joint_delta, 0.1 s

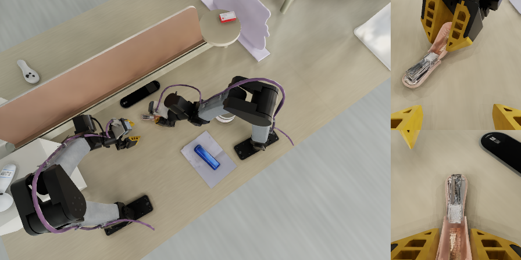R joints 43 109 44 29 -11 -8, 309 26 28, 45 68 -58, 83 -55 0, 23. L joints -7 103 51 -28 57 77, 289 136 54, 0 -84 -54, -100 0 1, 56. Camera 2 3 800, 22 -12 -97, -47 -88 1

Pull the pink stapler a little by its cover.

R465497534449340389496 L500500500500500500499
